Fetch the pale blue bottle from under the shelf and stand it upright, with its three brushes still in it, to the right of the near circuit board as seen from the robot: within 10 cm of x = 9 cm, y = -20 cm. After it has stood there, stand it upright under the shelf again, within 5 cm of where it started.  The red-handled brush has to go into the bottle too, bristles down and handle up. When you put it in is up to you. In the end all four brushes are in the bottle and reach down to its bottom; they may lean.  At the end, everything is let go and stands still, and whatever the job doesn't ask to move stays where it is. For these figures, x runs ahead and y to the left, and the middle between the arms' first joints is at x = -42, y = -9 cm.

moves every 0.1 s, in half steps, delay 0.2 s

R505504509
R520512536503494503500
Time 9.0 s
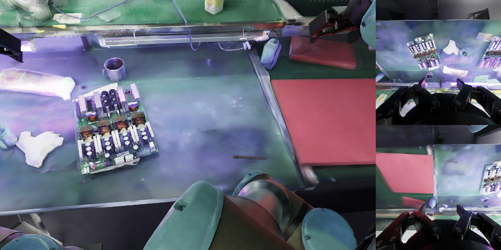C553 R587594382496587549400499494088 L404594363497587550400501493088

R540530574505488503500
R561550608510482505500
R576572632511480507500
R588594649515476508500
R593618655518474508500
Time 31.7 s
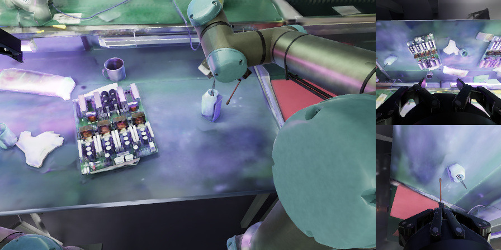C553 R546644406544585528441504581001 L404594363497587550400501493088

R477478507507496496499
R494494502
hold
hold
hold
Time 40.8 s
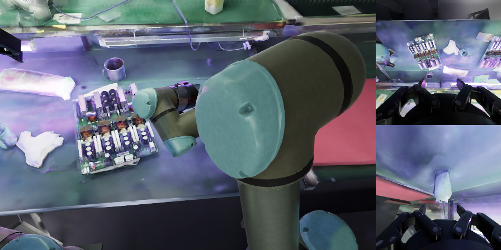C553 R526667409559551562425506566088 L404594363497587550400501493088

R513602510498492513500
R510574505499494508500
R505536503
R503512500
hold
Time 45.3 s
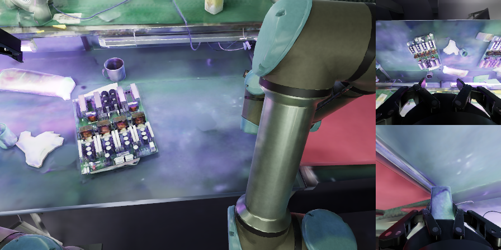C553 R583676438532562572410496543061 L404594363497587550400501493088

R555478503506492492490
R524490500505496496490
R506500498
hold
R499504498
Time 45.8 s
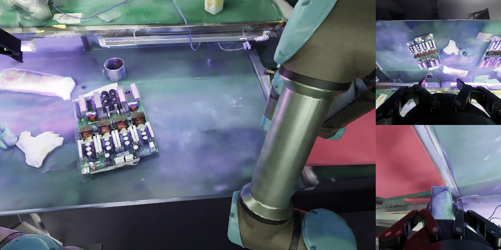C553 R598670440530556578407500536061 L404594363497587550400501493088

R499504498
hold
hold
hold
R500504516497496500490
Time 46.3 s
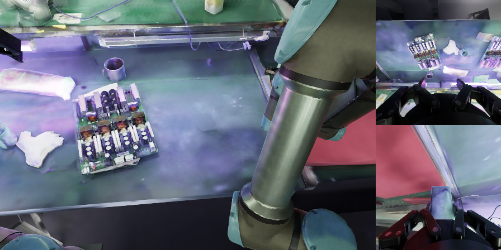C553 R598671440530556578407500536061 L404594363497587550400501493088

R498514557497486500490
R497524610496472501490
R499534653497460500490
R499538672498452501490
R501540667500450500490
R504534646501454502490
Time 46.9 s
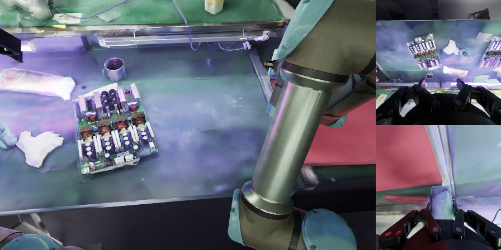C553 R597675461515558580402500518061 L404594363497587550400501493088

R505526614503464500490
R506516571504476502490
R503506531503490500490
R504500507
hold
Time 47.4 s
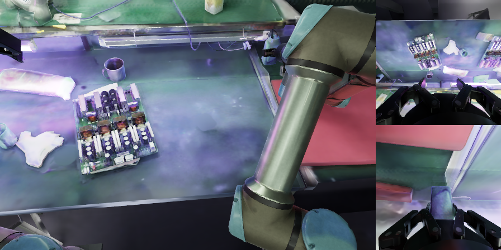C553 R597682488490556582401500488061 L404594363497587550400501493088

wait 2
R498504501
R498508501
R498510501
R500510500
R501510502
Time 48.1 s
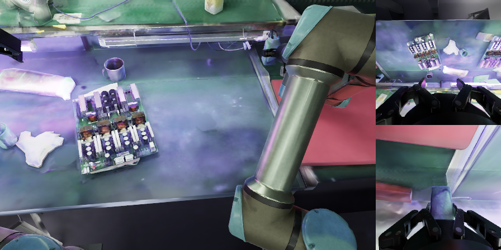C553 R598682488490556582401500488061 L404594363497587550400501493088

R501510502
R501510502
R500508500
R500508500
R500506500
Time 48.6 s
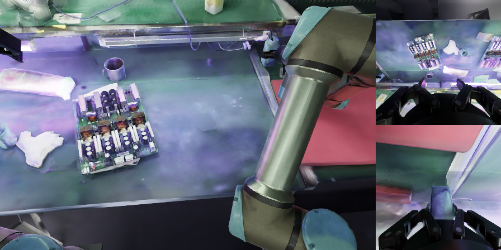C553 R598684488490556582401500488061 L404594363497587550400501493088

R500506500
R500506500
R500508500
R501508502
R501506502
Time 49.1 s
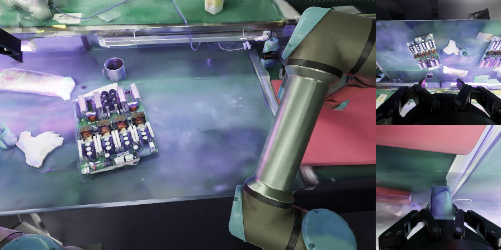C553 R598686488490556582401500488061 L404594363497587550400501493088

R501506502
R500506500
R500508500
R500506500
R502506499500500500527
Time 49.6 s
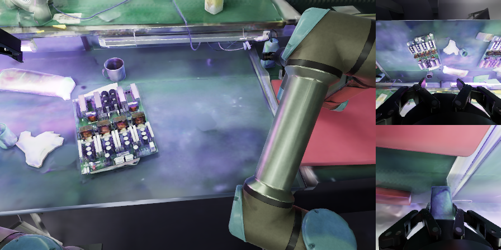C553 R598687488490556582401500488061 L404594363497587550400501493088

R502506499498500501527
R502506499498500501527
R502504499498500501520
R503502500500500500507
hold
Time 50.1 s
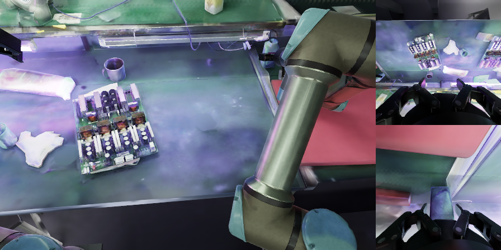C553 R598687488490556582401500488084 L404594363497587550400501493088

hold
hold
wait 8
R503492485
R511474446
R519452397
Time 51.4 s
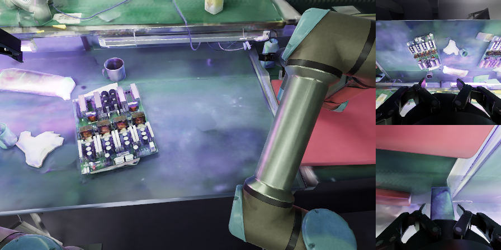C553 R598688488490556582401500488088 L404594363497587550400501493088

R520438367
R513442368
R503458402
R499478453
R498492488
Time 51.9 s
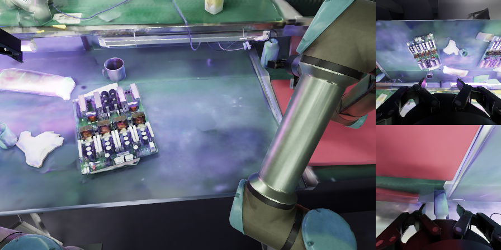C553 R601678465490556582401499488088 L404594363497587550400501493088

hold
hold
hold
hold
hold
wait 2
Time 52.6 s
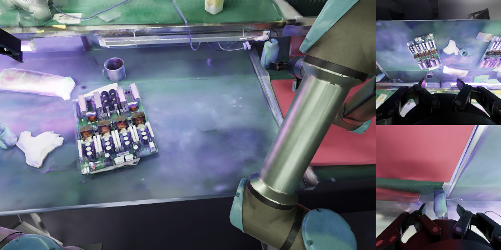C553 R601676461490556582401500488088 L404594363497587550400501493088

hold
hold
hold
hold
hold
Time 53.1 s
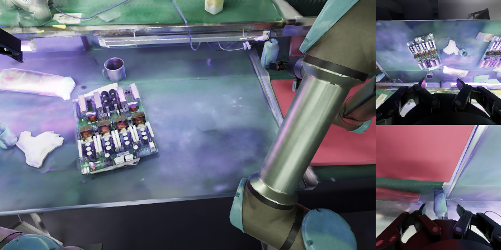C553 R601676461490556582401500488088 L404594363497587550400501493088

hold
hold
hold
hold
hold
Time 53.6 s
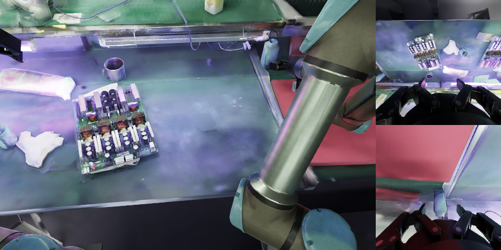C553 R601676461490556582401500488088 L404594363497587550400501493088

done
